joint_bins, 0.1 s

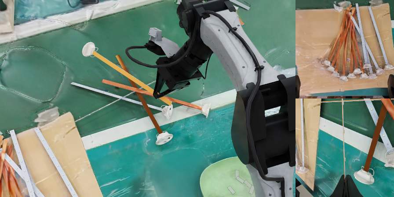R joints -3 131 123 -83 -37 -20, 443 -149 135, 0 60 -80, 30 -77 -57, 2. L joints 13 76 99 -85 7 10, 269 272 318, 49 -1 -87, 1 -100 2, 98. Camera 2 4 848, 51 -15 -84, -32 -95 -3

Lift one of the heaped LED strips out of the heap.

131 123 126 128 120 156 0 128 128 128 128 128 128 255
